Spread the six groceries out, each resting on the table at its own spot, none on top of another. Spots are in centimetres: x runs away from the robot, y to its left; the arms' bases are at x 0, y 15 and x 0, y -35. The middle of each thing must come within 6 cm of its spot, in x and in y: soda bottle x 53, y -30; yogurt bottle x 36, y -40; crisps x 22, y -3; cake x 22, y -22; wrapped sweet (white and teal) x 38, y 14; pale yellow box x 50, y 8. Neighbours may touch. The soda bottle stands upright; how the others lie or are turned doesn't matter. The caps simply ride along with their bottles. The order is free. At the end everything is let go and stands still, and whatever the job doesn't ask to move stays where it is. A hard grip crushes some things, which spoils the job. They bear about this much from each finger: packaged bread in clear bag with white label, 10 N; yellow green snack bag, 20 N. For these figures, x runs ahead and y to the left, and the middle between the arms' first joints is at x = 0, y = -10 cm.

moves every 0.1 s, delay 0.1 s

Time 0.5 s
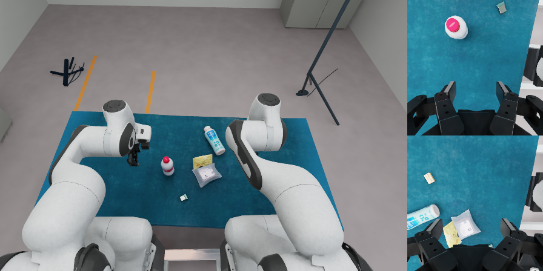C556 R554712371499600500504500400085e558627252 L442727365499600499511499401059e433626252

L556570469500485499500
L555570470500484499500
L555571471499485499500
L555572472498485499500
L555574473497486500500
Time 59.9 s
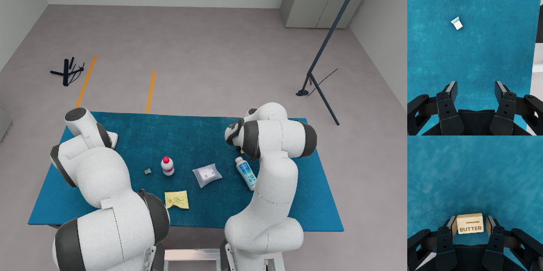C556 R568785418500600500592500540034e559638341 L401731368500600499496499400055e460625274

R500501497500500500466
R500502498500500500469
R500501500500500500469
R500501500500500500469
hold
R495492500
R490483500
R470474499
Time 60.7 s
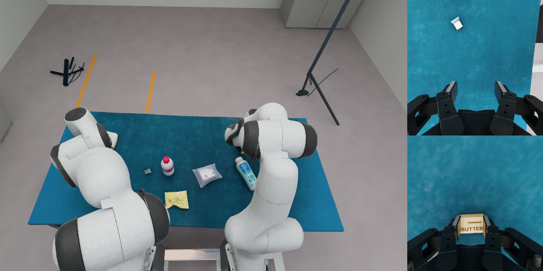C556 R567785417500600500592500540031e558637339 L401731368500600499496499400055e460625274

R452467498
R432466496
R420468495
R416473494
R417478494
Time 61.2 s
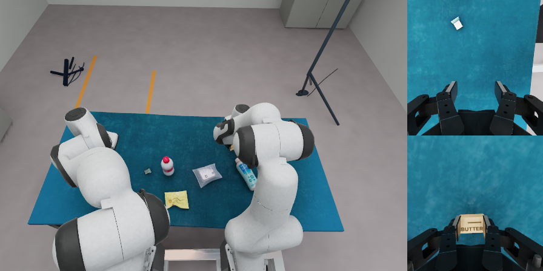C556 R539774417498600501592501539031e551632333 L401731368500600499496499400055e460625274

R420484495
R422487497
R421490500
R420492503
R418497506
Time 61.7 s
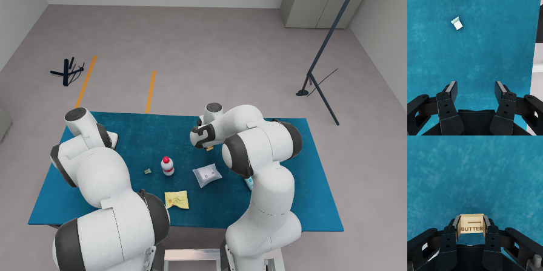C556 R507769412498600501592502539031e542632330 L401731368500600499496499400055e460625274

R417503508
R416511509499500497490
R416517510498500497490
R415522511498499497490
R415525512499499497490
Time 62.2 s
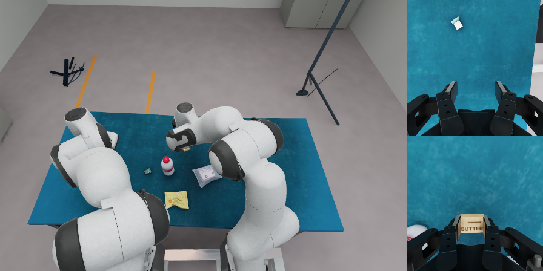C556 R478769410498600500592502539031e533636332 L401731368500600499496499400055e460625274

R418528513
R422531513
R436534513
R449535514
R469533514
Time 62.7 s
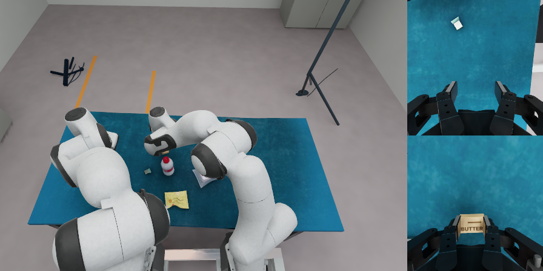C556 R450779409498600500592502540031e520648339 L401731368500600499496499400055e460625274

R483530514
R493521513
R497513512
R498507511
R498504510
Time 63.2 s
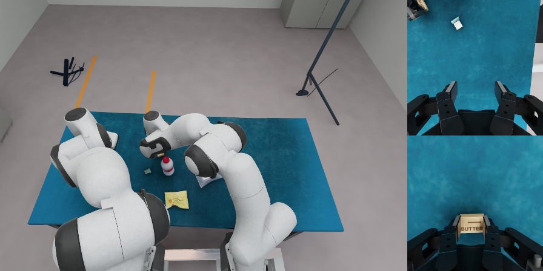C556 R447784411499600500592501540031e516655342 L401731368500600499496499400055e460625274

R499503508
R499504506
R499503503
R500502501
hold
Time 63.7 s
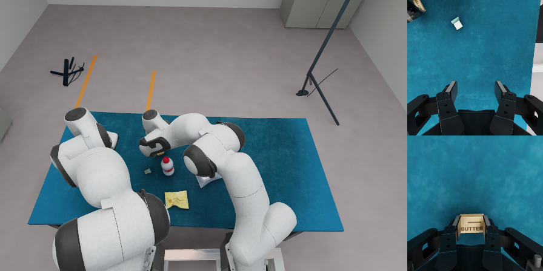C556 R447785413500600500592500540031e516656343 L401731368500600499496499400055e460625274

hold
hold
hold
R500500498500500500534
R500500498500500500534
R500500499500500500534
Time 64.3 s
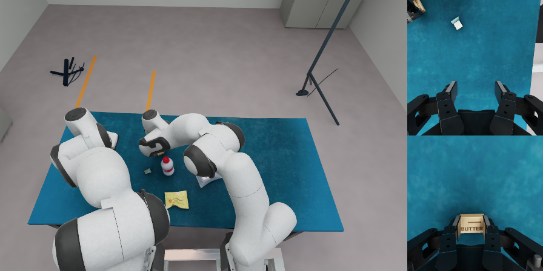C556 R447785413501600500592499540045e515656343 L401731368500600499496499400055e460625274

R500500499500500500526
R501500499500500500513
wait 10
R500487500
R500475500
R502453496
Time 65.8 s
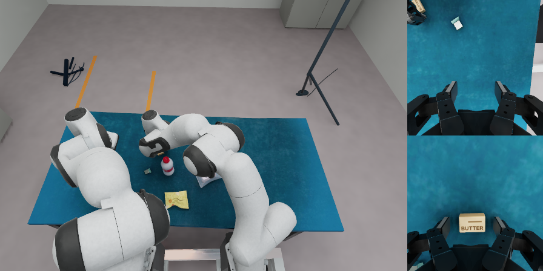C556 R447785413501600500592499540065e516654342 L401731368500600499496499400055e460625274

R505434490499501500500
R513424474
R520422458498502501500
R528429443498503501500
R534436433498503501500
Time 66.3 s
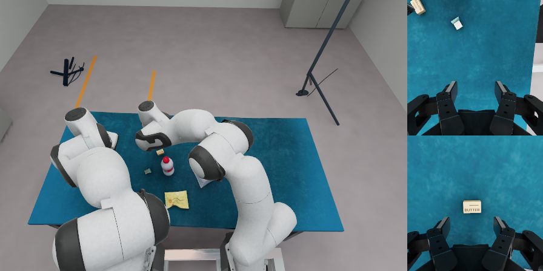C556 R450759406501600502592498539065e524641331 L401731368500600499496499400055e460625274

R535446431497503501500
R534453434497502501500
R529464444497502502500
R525473454498503502500
R517489468498503502500
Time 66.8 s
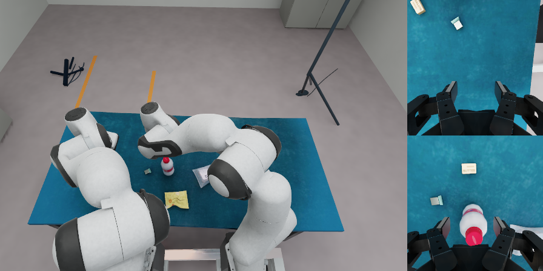C556 R459745389502600502593498537065e533628317 L401731368500600499496499400055e460625274

R511502478498502502500
R504506487498502502500
R499506493498501503500
R497502496498501503500
R495500498499501503500
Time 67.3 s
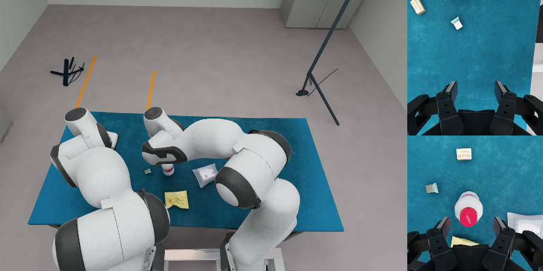C556 R463746384503600501593497536065e536625312 L401731368500600499496499400055e460625274

R495499498499501503500
R495499498499501503500
R496499498499501503500
R498500498
hold
hold
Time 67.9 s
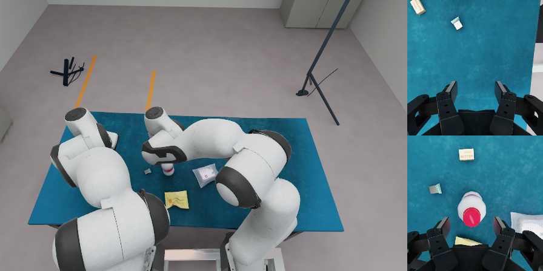C556 R462746384500600500594500534065e537625312 L401731368500600499496499400055e460625274

hold
hold
hold
hold
R501510499
R501521498
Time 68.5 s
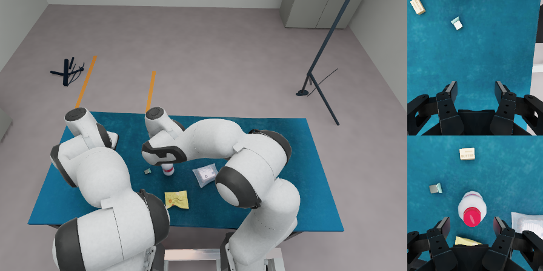C556 R462746383500600500594500535065e536625312 L401731368500600499496499400055e460625274

R501526498
R500529499
R499523502
R497516504
R497510505
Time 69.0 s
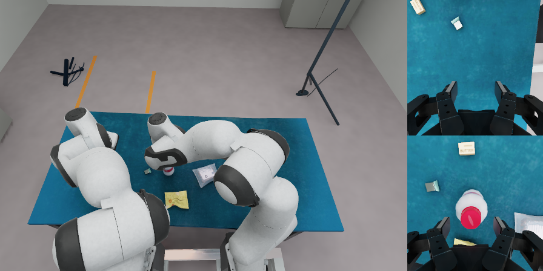C556 R463753381499600500594501535065e536626313 L401731368500600499496499400055e460625274

R497507505
R497506505
R497506505
R497505505
R497504505
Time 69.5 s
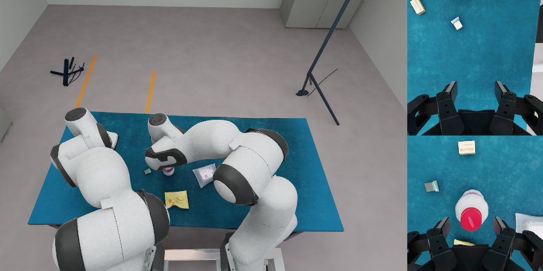C556 R462754381499600500594501535065e535626314 L401731368500600499496499400055e460625274

R498503505
R498501504
R500500503
hold
R502499500
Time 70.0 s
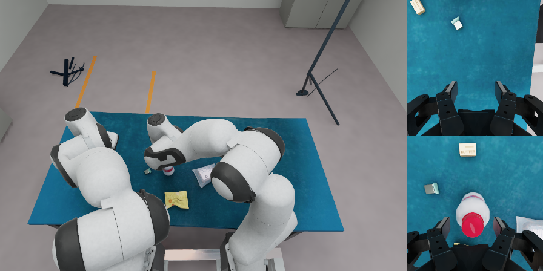C556 R461755383500600500593500536065e534627316 L401731368500600499496499400055e460625274

R502499499
R501499499
R501499498
R501499498
R501499498
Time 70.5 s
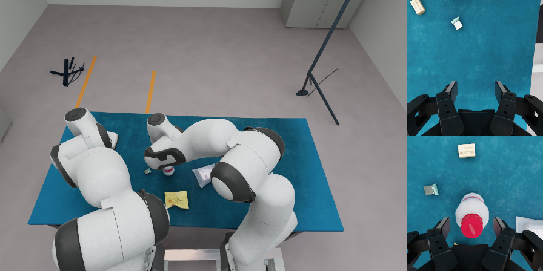C556 R462755383500600500594500535065e534627316 L401731368500600499496499400055e460625274

R501499498
R501499498
R501499498
R501499498
R501499498
R501499498
R502499499
R502499499
R502499499
R501498499
hold
R501498499500500500460
R501498500500500500460
R501498500500500500460
R501499500500500500460
R500500499500500500466
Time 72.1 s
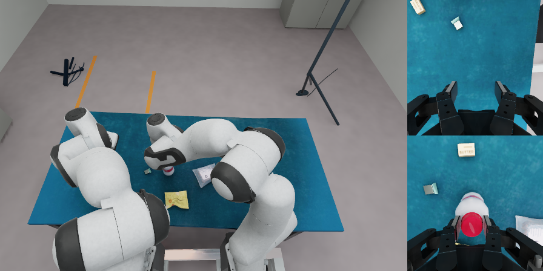C556 R462754383500600500594500535032e534627316 L401731368500600499496499400055e460625274

R500500499500500500467
R500500499500500500467
R500500500500500500467
hold
R504491502
R507481503
R523472511
R537466518
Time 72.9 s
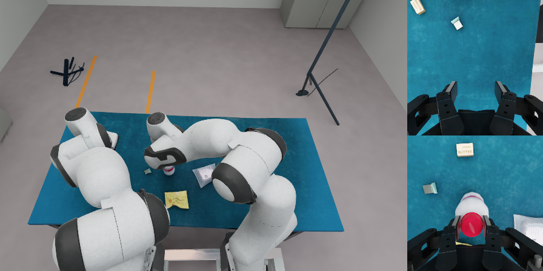C556 R464751383501600500594499535032e536626314 L401731368500600499496499400055e460625274

R555467526
R568470530
R574477531498498502490
R574482530498498503490
R572489530498498503490
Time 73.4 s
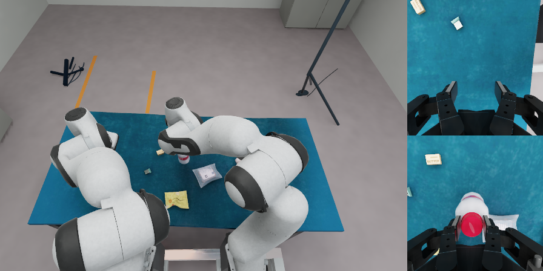C556 R488740396503600502594496534032e544622308 L401731368500600499496499400055e460625274

R570494530498498503490
R569501530498498503490
R568505531498498504490
R568511532498498504490
R567516534498498504490
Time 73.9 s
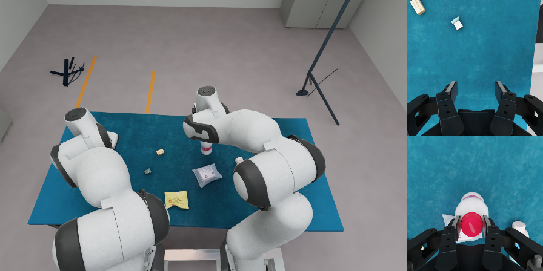C556 R521739409503600501594497534032e551622309 L401731368500600499496499400055e460625274

R561524534499498504490
R555531536499498503490
R541537534500498503490
R529540532500498503490
R513537526500498503490
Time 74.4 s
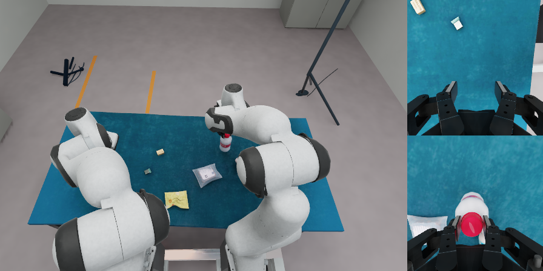C556 R542747416503600500594497534032e553623315 L401731368500600499496499400055e460625274

R503533521500498504490
R497523518500498504490
R495515516501498504490
R496509515501498503490
R496506514501498503490
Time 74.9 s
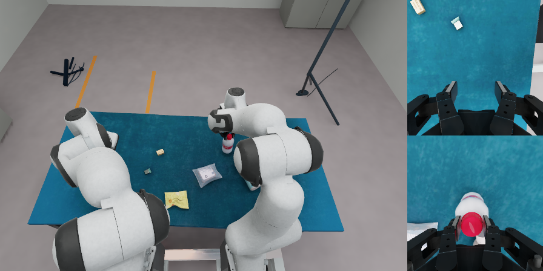C556 R543753418503600499594498534032e552625320 L401731368500600499496499400055e460625274

R496506514501498503490
R496506513501498503490
R497507512501499503490
R499507509
R499505505
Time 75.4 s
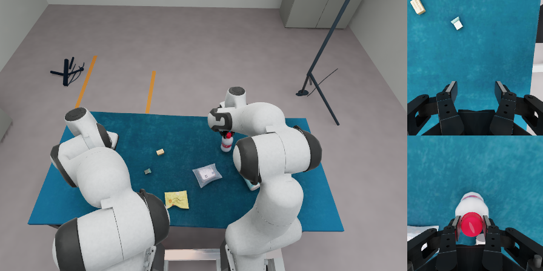C556 R542754421500600500594500535032e552626322 L401731368500600499496499400055e460625274

R499502502
hold
R499498498
R500498497
R501498497
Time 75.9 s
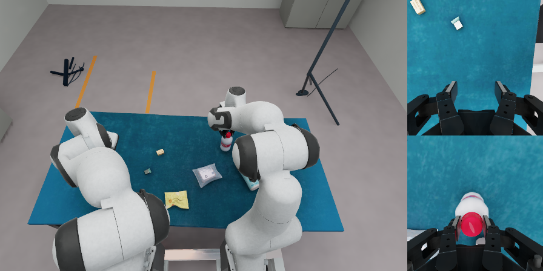C556 R542755422500600500594500535032e552627324 L401731368500600499496499400055e460625274

R501498497
R501498497
R501498497
R500498497
R500499497
R500499497
R500499497
R500498497
R500498498
R500498498
R500498499
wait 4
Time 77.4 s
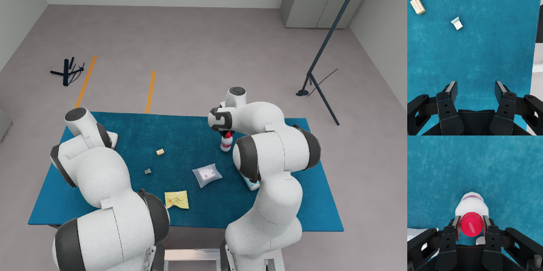C556 R542754421500600500594500535032e552626323 L401731368500600499496499400055e460625274

hold
R500501500500500500528
R500501500500500500528
R500501500500500500528
R500501500500500500521
R500501500500500500508
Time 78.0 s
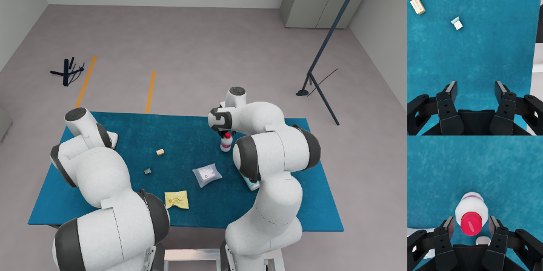C556 R542754421500600500594500535060e552626322 L401731368500600499496499400055e460625274

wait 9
R499487500
R498474499
R486458490500501499500
R474446480499503499500
R461458470499505499500
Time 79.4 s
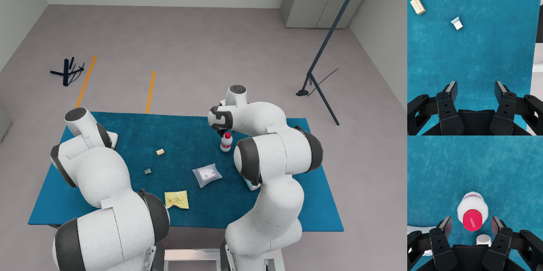C556 R538745419499600500594501535060e552624318 L401731368500600499496499400055e460625274

R453475463499506498500
R453512458498507498500
R455542456498507497500
R461564462498507497500
R466576468499506497500
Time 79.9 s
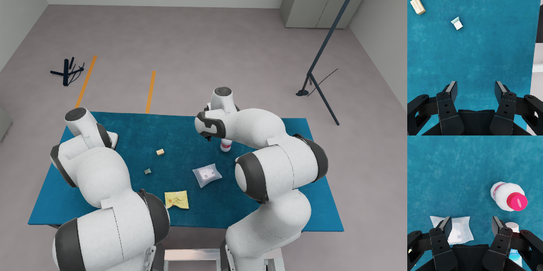C556 R519751404498600499596502528060e549623313 L401731368500600499496499400055e460625274

R471575477499505497500
R475572484499505497500
R481558492500504497500
R485545496500503497500
R491528501
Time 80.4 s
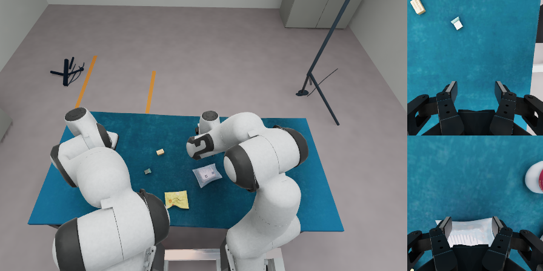C556 R512772396499600497597501523060e545626321 L401731368500600499496499400055e460625274

R495514504
R497506506
R497502507
R497502507
R497502507
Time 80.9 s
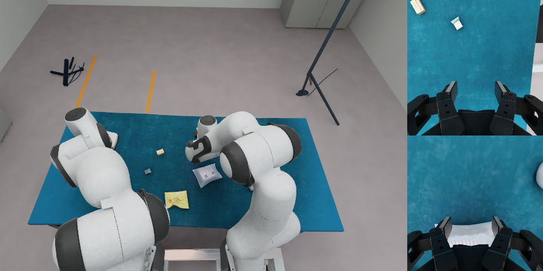C556 R511775396500600497597501523060e543628324 L401731368500600499496499400055e460625274

R497502506
R498503505
R499504503
R500504501
R500503500
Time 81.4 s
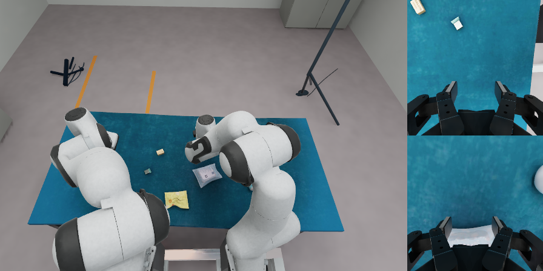C556 R510775397501600498597499523060e542629325 L401731368500600499496499400055e460625274

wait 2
R500498500
R500498500
R501498499
R501498499
R501498499
R501498499
R501498499
R501498499
R501498499
R501498499
R501498499
R501498499
R501501499500500500490
R501504499500500500490
